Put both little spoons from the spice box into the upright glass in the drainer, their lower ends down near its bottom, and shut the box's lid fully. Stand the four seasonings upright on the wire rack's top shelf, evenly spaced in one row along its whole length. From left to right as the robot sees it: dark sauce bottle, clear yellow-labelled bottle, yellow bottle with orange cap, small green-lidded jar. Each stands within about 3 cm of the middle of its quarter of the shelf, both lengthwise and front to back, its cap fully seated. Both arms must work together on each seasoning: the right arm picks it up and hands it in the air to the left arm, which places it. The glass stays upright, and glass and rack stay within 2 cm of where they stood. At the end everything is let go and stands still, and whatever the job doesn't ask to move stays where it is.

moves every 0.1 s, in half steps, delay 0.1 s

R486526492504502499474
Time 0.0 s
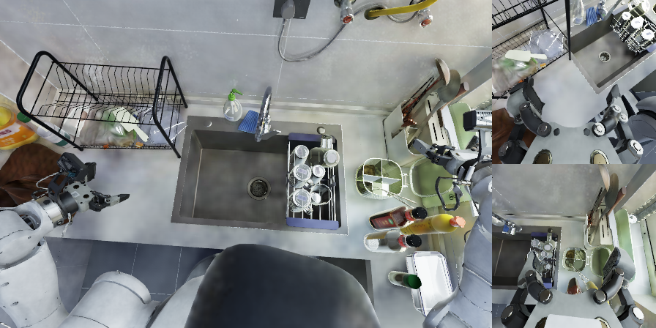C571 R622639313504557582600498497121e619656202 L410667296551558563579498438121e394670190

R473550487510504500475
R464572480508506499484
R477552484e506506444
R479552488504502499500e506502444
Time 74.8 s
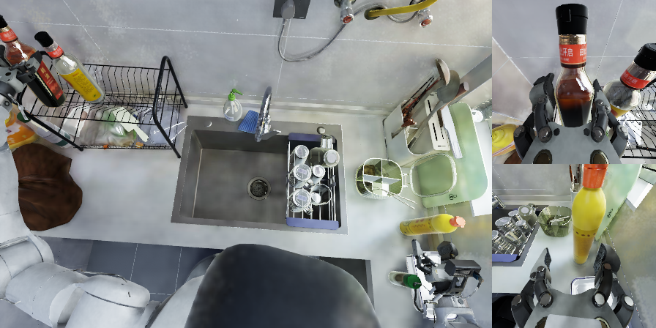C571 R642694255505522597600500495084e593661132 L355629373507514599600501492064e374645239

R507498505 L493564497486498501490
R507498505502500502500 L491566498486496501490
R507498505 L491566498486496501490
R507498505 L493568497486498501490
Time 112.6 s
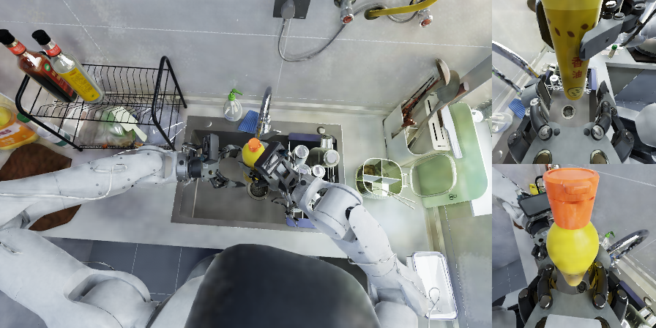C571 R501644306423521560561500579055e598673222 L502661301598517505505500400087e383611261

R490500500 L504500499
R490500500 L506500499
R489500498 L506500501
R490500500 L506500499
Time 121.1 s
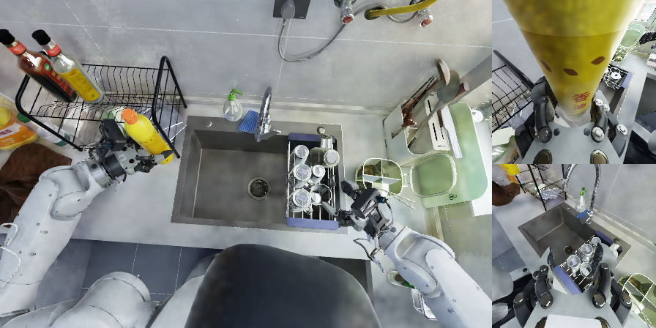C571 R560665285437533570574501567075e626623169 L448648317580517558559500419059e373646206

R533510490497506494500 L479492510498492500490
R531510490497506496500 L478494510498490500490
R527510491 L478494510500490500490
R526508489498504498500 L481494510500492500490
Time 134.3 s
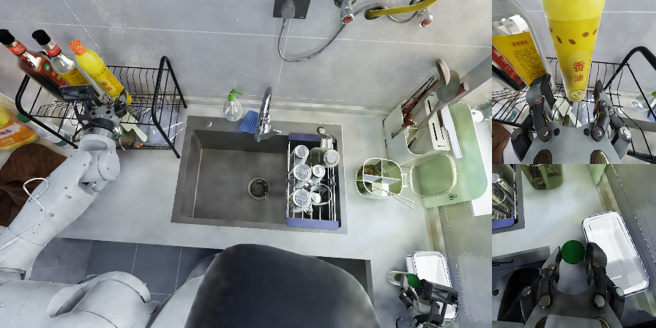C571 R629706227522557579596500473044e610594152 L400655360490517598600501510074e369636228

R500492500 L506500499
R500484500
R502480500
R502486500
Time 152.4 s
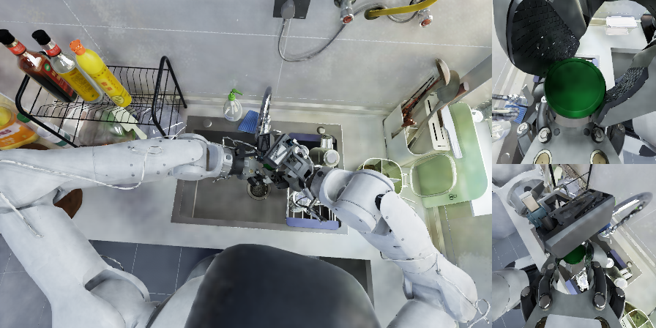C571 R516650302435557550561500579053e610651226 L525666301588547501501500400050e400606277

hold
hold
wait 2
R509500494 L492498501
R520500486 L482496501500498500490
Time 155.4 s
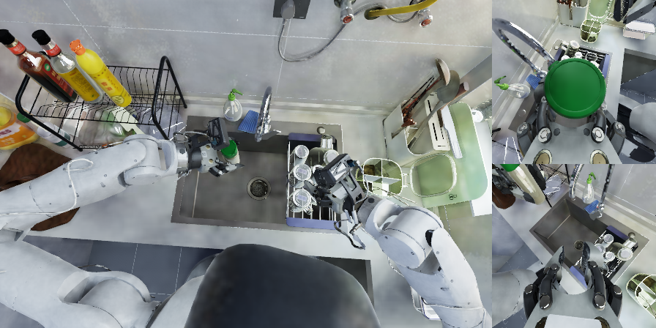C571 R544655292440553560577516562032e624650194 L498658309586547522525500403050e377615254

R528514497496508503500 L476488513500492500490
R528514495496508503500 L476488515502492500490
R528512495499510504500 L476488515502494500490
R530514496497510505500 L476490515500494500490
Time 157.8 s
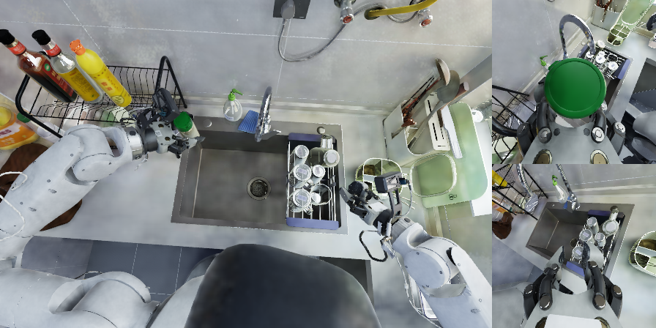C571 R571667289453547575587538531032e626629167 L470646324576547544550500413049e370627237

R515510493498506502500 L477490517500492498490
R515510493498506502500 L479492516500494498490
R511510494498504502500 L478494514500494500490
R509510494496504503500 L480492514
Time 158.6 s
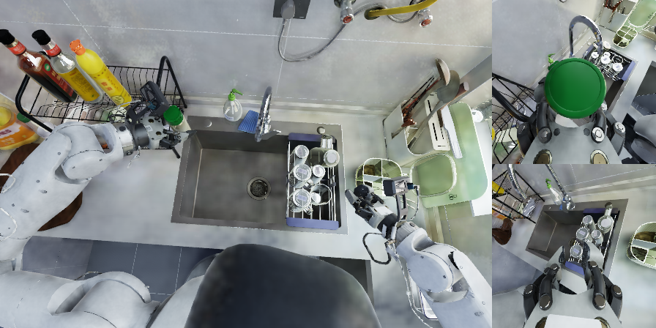C571 R576669288456547577588541525032e625624165 L465643327573547549555500416049e370629235

R507506497 L486494511
R507508495498502500500 L486494511
R507506497498502500500 L486496511500496500490
R507506497498504502500 L486496511
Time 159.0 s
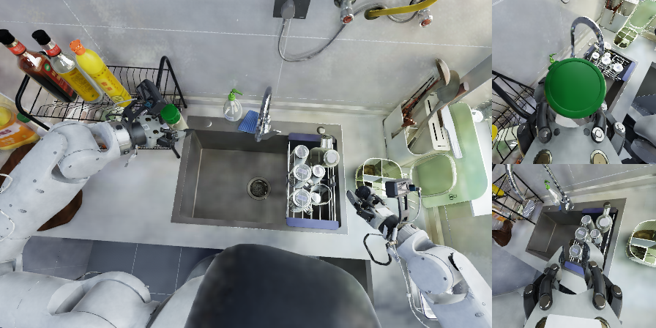C571 R577670287457546578588542524032e624623164 L463643328573547549556500417049e370629235

R507506497 L486496511500494500490
R507506497 L486494511
R507506497498502502500 L485496509
R509506496 L487496508500496500490
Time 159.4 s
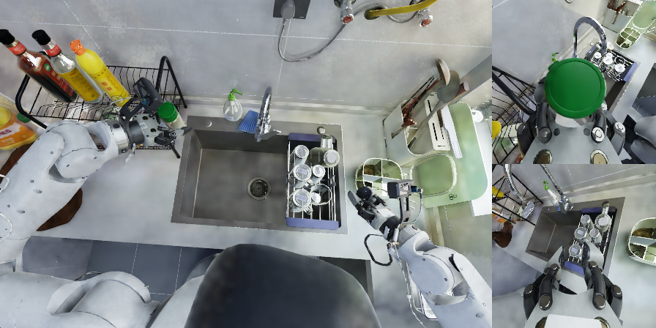C571 R578670287458546578587543522032e624622163 L462642329572547551558500418049e370630234

R507506497498504500500 L486496511
R504504499 L491496508
L493498505
L493500505
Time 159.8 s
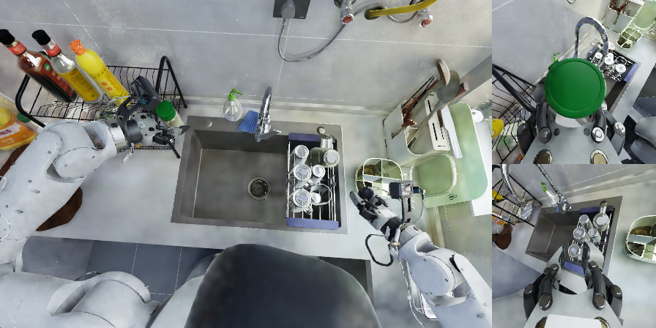C571 R580671287459546579588544520032e624622163 L461641329571547552559501419049e370630234

L493500505
L495498505
L497500505
hold
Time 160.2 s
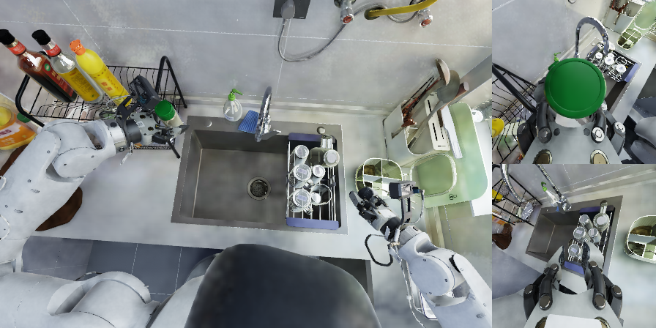C571 R580671287459546579588544520032e624622163 L460641330571547552559500419049e370630234

hold
hold
hold
R509504496500504502500 L489496506500496500490
R517508495501506504500 L479492510500494498490
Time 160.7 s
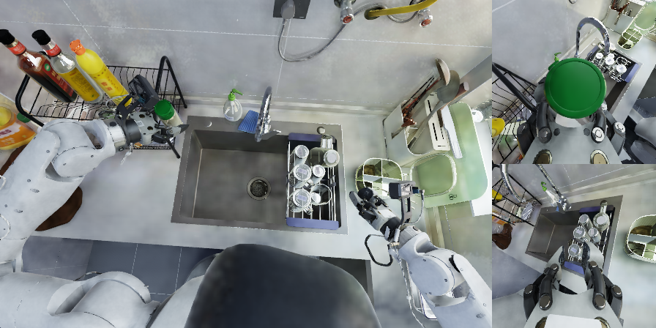C571 R580671287459546579588544520032e624621163 L460641330571547552559500420049e370630234

R521512492499508504500 L474488513500492498490
R523510494499508506500 L472488515500492500490
R523510492499508506500 L472488515502492500490
R523512494499508504500 L472488513500490500490
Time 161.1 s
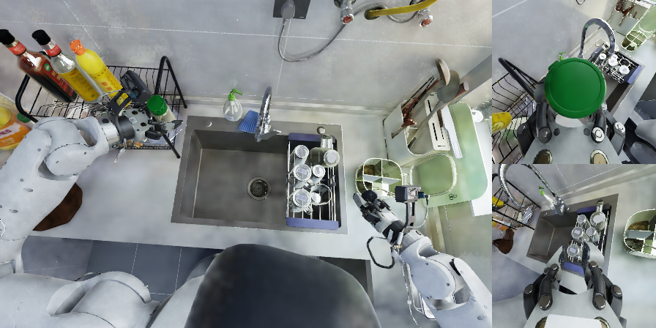C571 R583673285462544581587548515032e623619161 L455640332569547556563500422049e370631233

R523512494497508505500 L472488513500490500490
R521508494499508504500 L478488512502494500490
R521508494501508504500 L476492515500492500490
R521510492499508504500 L474494515500490500490
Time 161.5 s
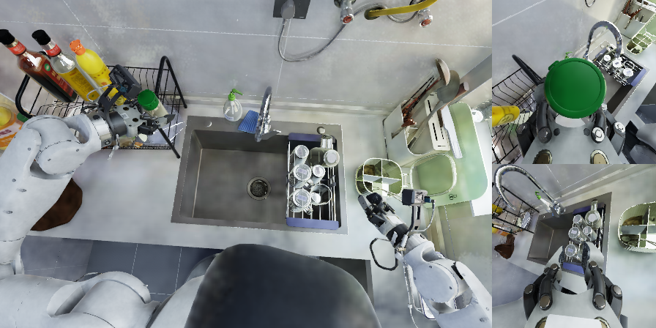C571 R588675284465544583586551510032e622616160 L450638335565547559567500426049e369631232

R523512492499508504500 L472492515500490500490
R525510493499508504500 L472492515500490500490
R525512493499508506500 L473492517500490500490
R523510494501508506500 L473494517500492500490
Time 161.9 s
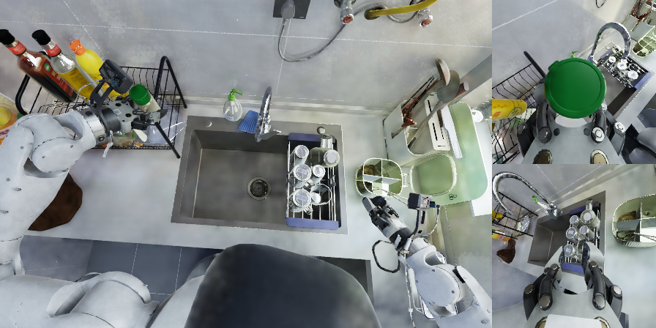C571 R592677283468543584584554505032e622615159 L445637338562547563572500430049e369632232

R523512492499510504500 L473494517500490500490
R521510492499508504500 L476494513500492500490
R521510494499508504500 L478496514500492500490
R525510493501508506500 L475500519500490500490
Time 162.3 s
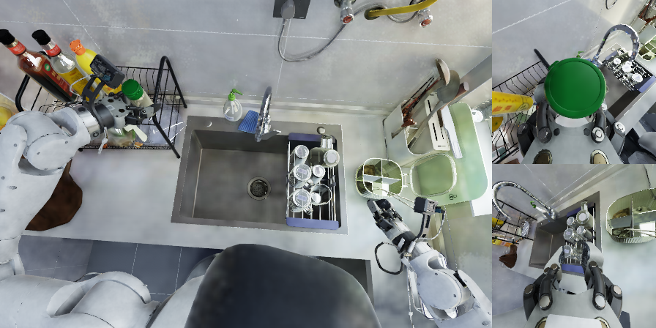C571 R596679281471542586582557500032e621613159 L440636341558547567576500435049e369632232

R527510493501508506500 L475502521500488502490
R527514493499510504500 L477504521500488502490
R527512493499510504500 L479506518500490500490
R525512493499508506500 L477508519500490500490
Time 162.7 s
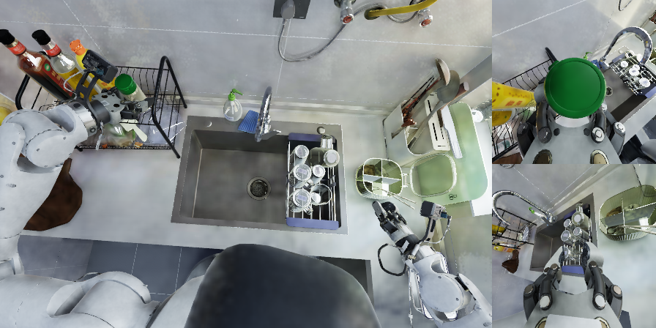C571 R600681280475541588580560495032e621613158 L436636345552547571580501441049e369631232

R527512493501508506500 L475508521500490500490
R519508494501506504500 L485506515500492500490
R519508494501506504500 L488512514500492500490
R524508496501508506500 L489516516500492500490
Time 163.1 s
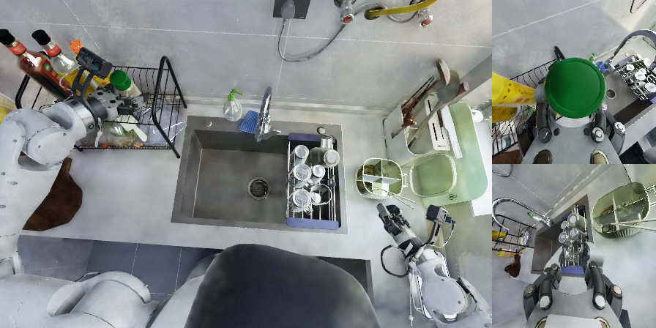C571 R604683279478540589577563491032e621612158 L432636349548546575584501446049e369631233

R529514494499510506500 L485522519498490500490
R529512494501508506500 L484520521498488500490
R528512495501508506500 L486520521498490500490
R528514495501510506500 L488520521498490500490
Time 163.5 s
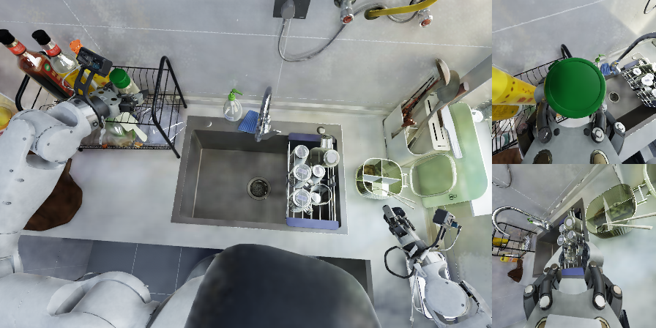C571 R610685278482538591574566487032e621612158 L429639353542546578588500452049e370630233

R526512495501508506500 L486522521500488500490
R516510497501504504500 L492516514500494502490
R516508499501506504500 L494520511498494502490
R520510500501508506500 L493522516498492500490
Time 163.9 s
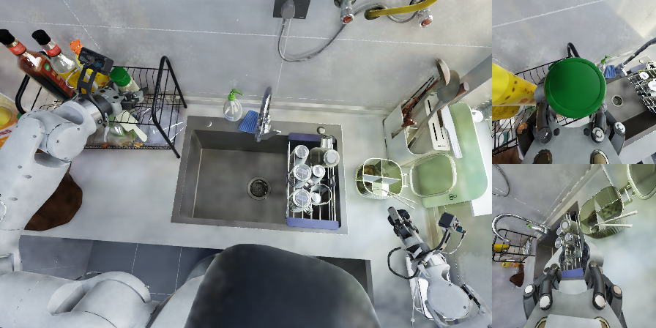C571 R614687277485537592571569483032e621613158 L427642356537546580591501458049e370629235

R524512499501508506500 L493528516498490500490
R524512498501508506500 L493528518500490500490
R524512498501508508500 L495528517500492500490
R524512499501506508500 L495530515498492502490
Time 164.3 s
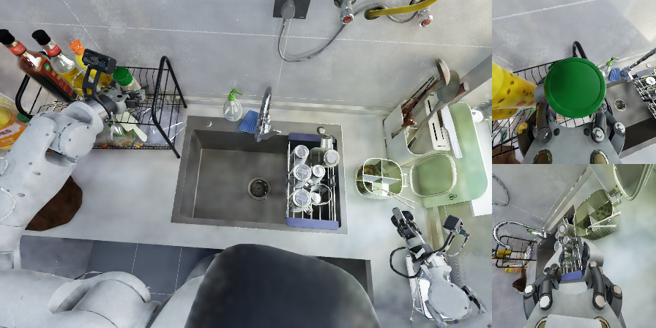C571 R619689276489536593566572480032e621614159 L425646360532546583593500463049e370627237

R524512499501506506500 L493530516498490502490
R520510498501506504500 L496524513498492500490
R518510501503506506500 L496526511498494500490
R519510503503508506500 L496528513500492500490
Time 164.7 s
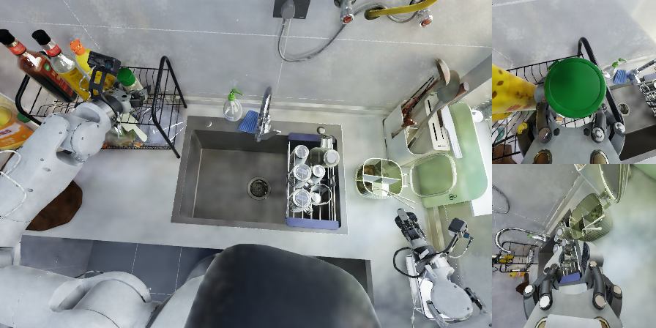C571 R623692276492535593562575478032e622616159 L424651363527546584595501469049e371625239

R521512502501508506500 L496532513498490500490
R519510503501506506500 L500532510498492500490
R517508503503506506500 L500528510498492500490
R515508503503506506500 L498528509498492500490
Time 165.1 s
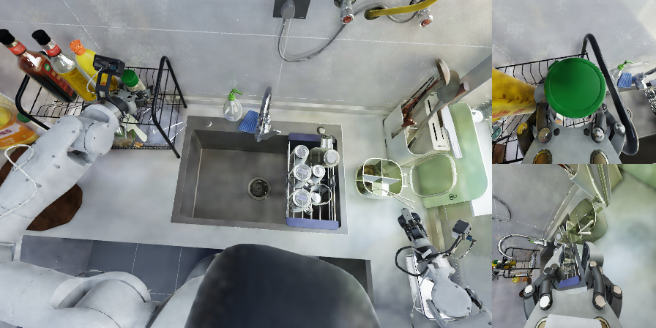C571 R627693276495534594558577475032e623618160 L424656366522546586597501475049e371623242

R513508502501506504500 L498522509500494500490
R513506502501504504500 L497522507498494500490
R511506502501504504500 L497520507
R511506502 L499518504500496502490
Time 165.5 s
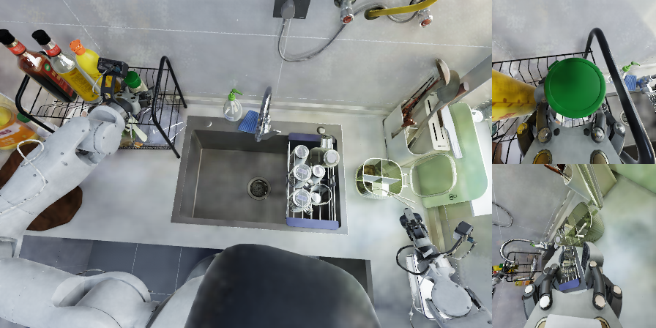C571 R630695277498533594555579474032e623619161 L424659367518546587598500479049e372622244

R509506504503504504500 L498518502
R509504506503504506500 L502518500
R505504507501504506500 L502516498
R507502505501504504500 L500514498
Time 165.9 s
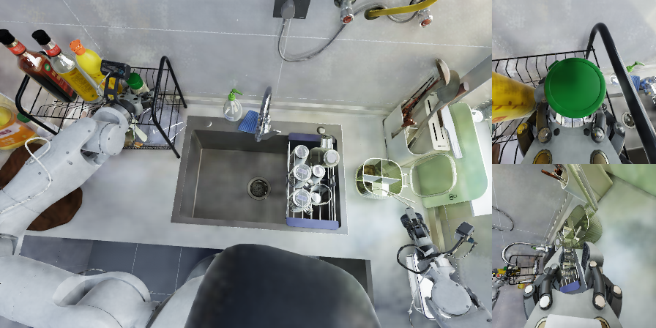C571 R632696277500532595552581473032e623621161 L423662368517546587598501481049e373621245

R507502505502504502500 L498514500498498500490
R507502507502504502500 L498514500
R505504507503504504500 L500512500
R505502507 L498514500
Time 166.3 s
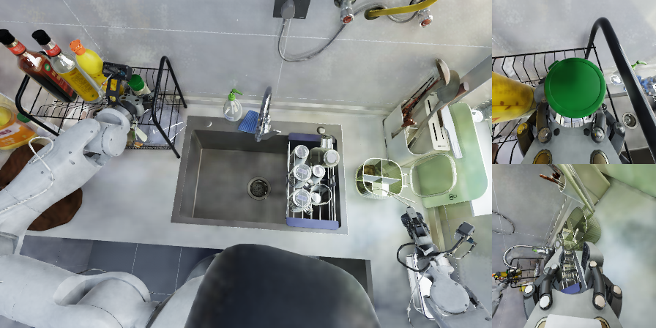C571 R633697278502531595549582472032e624622162 L424664368516546587598501481049e373621246

R505502505503504504500 L498512500
R507500507503504504500 L498514498
R505502507501504504500 L500514498
R507500507 L500514500498498500490
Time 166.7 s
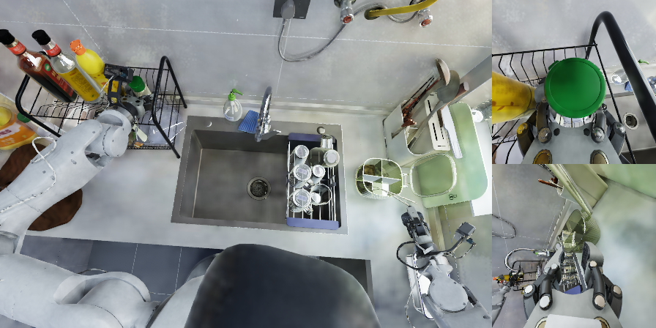C571 R634697279504530595547584471032e624623162 L423666368516546587598501481049e373621246

R505500507503502504500 L498514500
R505500505 L498510500
R501498504 L498508498
L500506498
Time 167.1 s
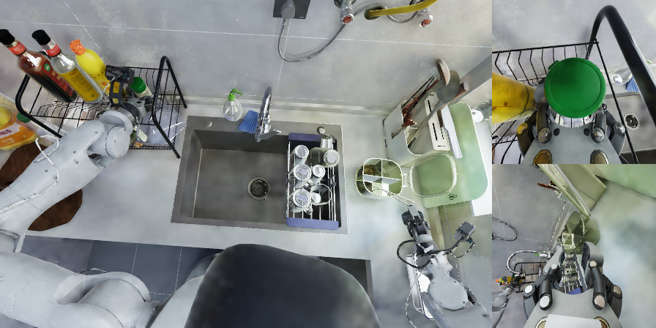C571 R635698279504530595545585471032e624624163 L423667369515546587598501482049e373620247

L500506498
L500506498
L500506498
L500504498
L500504498
L500504498
L500504498
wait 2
R496506511 L500504498500500500517
R494512520 L500502498500500500517
R491514526 L500502498500500500514
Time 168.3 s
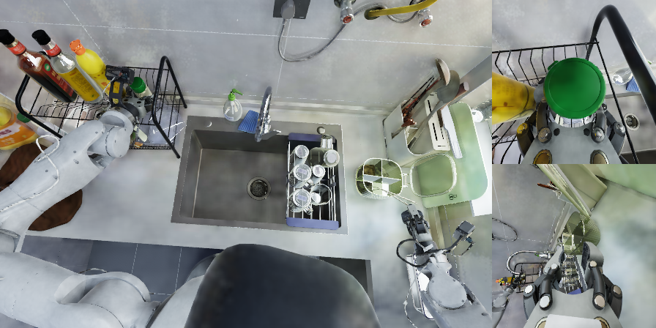C571 R635698281505530595545585472032e624625163 L423668369515547587598501482056e373620247

R492510522 L502496502
R492508522 L500488492
R492510522 L499480484
R490510522 L502476479
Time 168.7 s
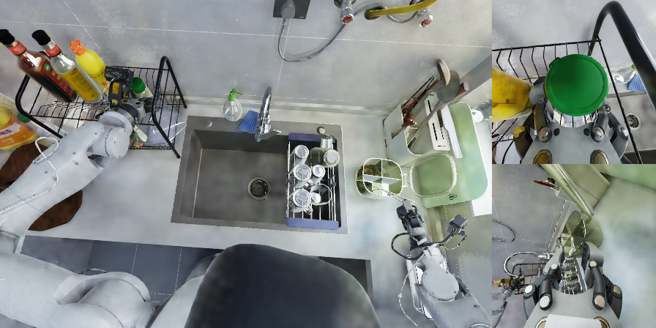C571 R633701285504530595545585472032e625630165 L422667368514547587599502483064e373621246

R490512522 L504472479
R495506515 L504478487
R498502509 L504474489
L505470483
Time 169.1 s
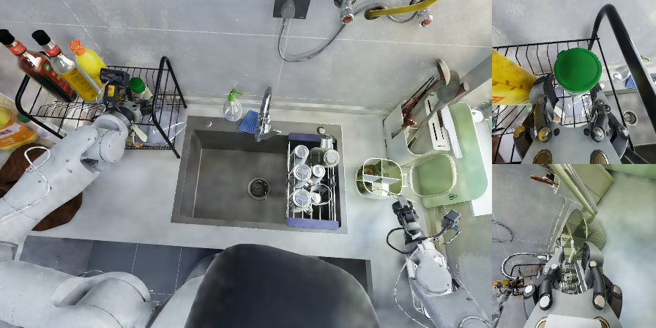C571 R632703288504529595544585472032e625633167 L421665364514548587599501483064e371624241

L505466481
R502500502 L503466481
R502502502 L503466481
R500502502 L504472487
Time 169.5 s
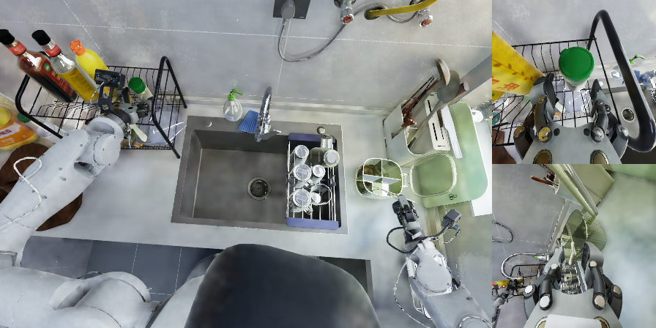C571 R632703289505529595545585472032e625634168 L421661360514548586599501483064e370626237

R498500502500500500468 L505480495
R500500500500502500468 L506488501
R500500500500500500481 L506490501
L506490501
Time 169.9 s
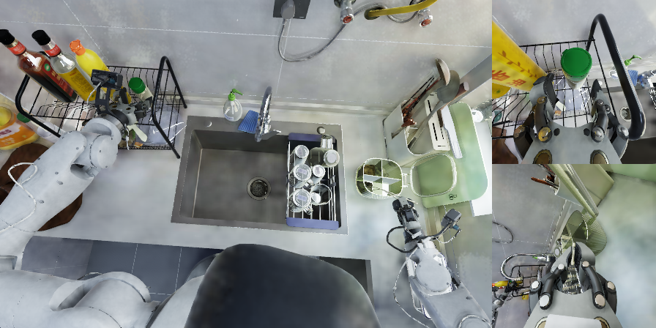C571 R632702289505529596545585472003e625634168 L421659358514548587599501483064e370628236

L506490501
L504490501
R500490500 L500482488
R500480500 L497476474
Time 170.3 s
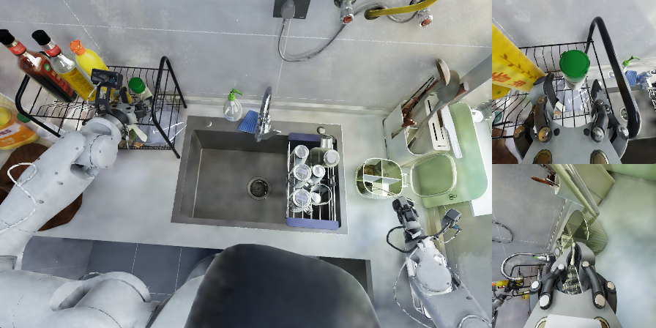C571 R632702289505529595545585472003e625633167 L421658358515547587598501483064e370628235

R500470500 L496478476
R502466502 L499484484
R502464502 L499488486
R500464500 L499488486
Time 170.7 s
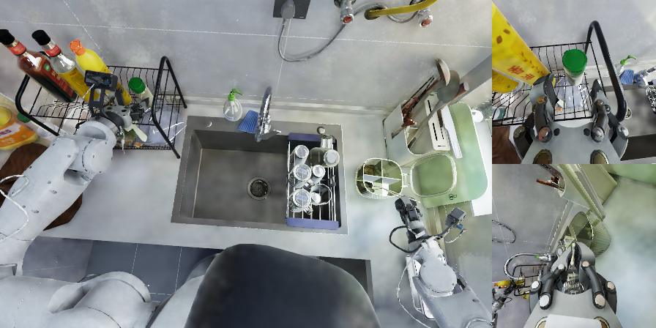C571 R632698289505530595544585471003e625631166 L421654354515547587599501483064e369631231

R500468500 L498490488
R500470500 L500490488
R500468502 L499490486
R500468502 L500488488
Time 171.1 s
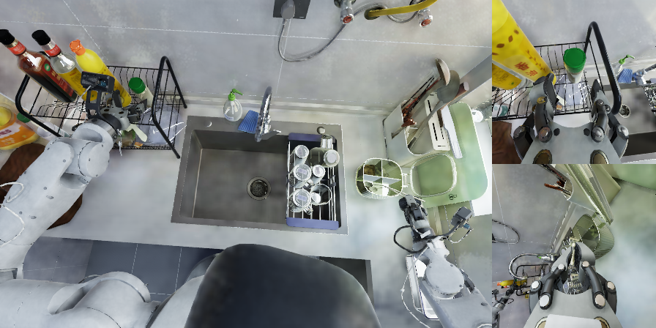C571 R632692289505530595544585471003e625628164 L420652351515547587599501483064e369632229

R500470500 L498490490
R500474500 L498492490
R500474500 L500494490
R500478502 L500494492
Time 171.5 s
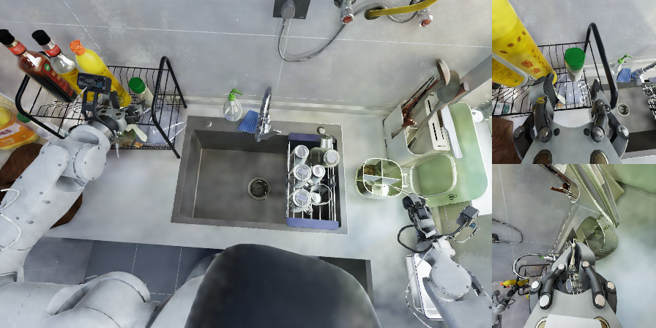C571 R632688289505530595544585471003e624625163 L420651349515547587599501483064e369633227

R500482502 L501494494
R500482500 L499494494
R500482500 L499496494
R500482500 L499496494
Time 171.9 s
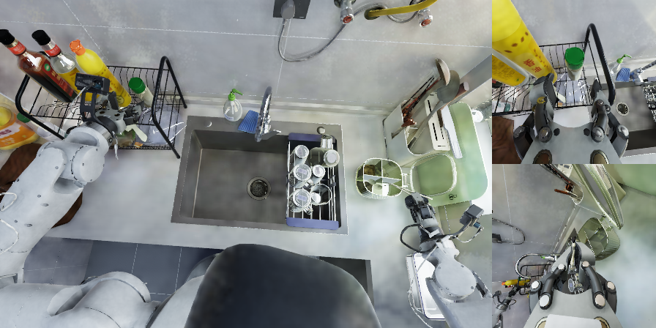C571 R632685289505530595544585471003e624624162 L419649348515547587599501483064e369634226

R500484500 L501496494
R500486500 L501496496
R500488500 L501496496
R500488500 L499496496
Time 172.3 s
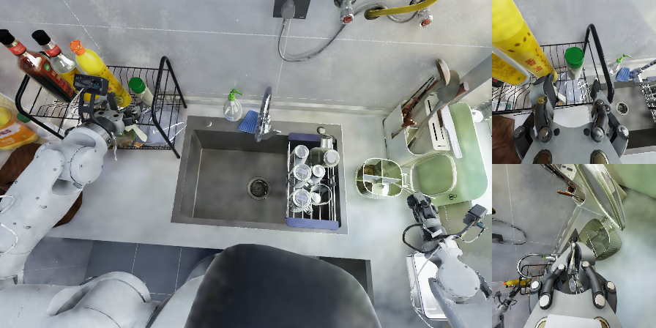C571 R632682289505530595545585471003e624622161 L419649347515547587599501483064e369634226

R500486500 L499496494
R500486502 L501498494
R500486502 L501498496
R500486500 L499498496
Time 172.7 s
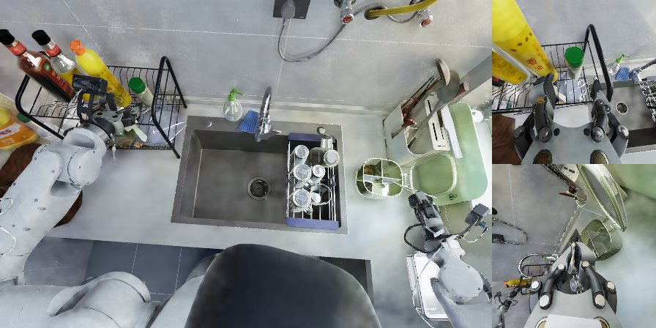C571 R632681289505530595545585471003e623622161 L419648346515547587599501483064e369635225

R500486500 L499496496
R498486500 L501496494
R498486500 L501496496
R500490500
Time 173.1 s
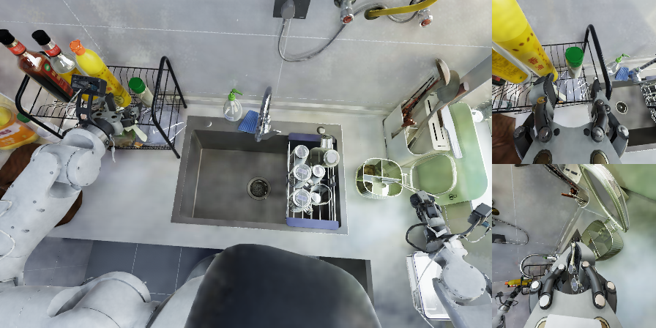C571 R632679289505530595545585471003e623621160 L419647346515547587599501483064e369635224

R500494500
hold
hold
R472500503497494496498
R442502507497486493498
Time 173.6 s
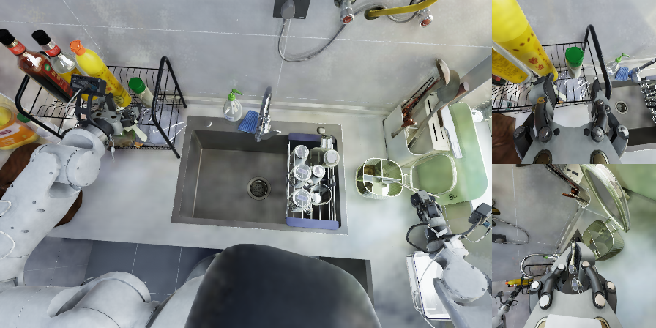C571 R631678289504530595545584471003e623621160 L419647346515547587598501483064e369635224

R424502508497482493498
R424504508495482493498
R425504510495482493498
R425502510497482493498
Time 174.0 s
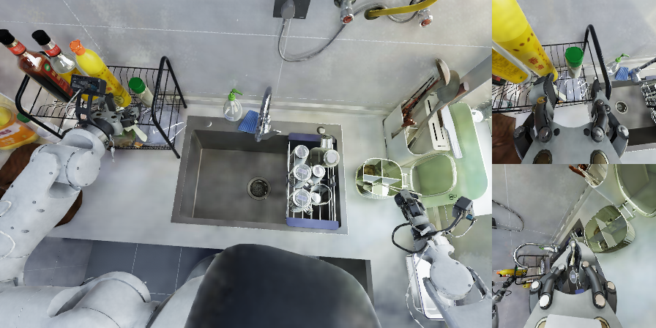C571 R618679290496534594553580473003e623621161 L419647346515547587598501483064e369635224

R424502508497482493498
R424504508495482493498
R425504510495480495498
R423502511497480494498
